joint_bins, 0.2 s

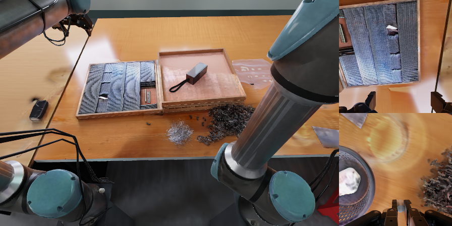R joints 54 -84 115 -121 -90 -61, 467 -484 120, 0 0 -100, -42 91 0, 14. L joints 83 -91 99 -118 -88 -7, 580 383 321, 34 -1 -94, 0 100 -1, 87. Camera -119 1 728, 60 2 -80, 1 -100 -1

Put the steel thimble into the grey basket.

118 145 110 129 128 125 0 128 128 128 128 128 128 255
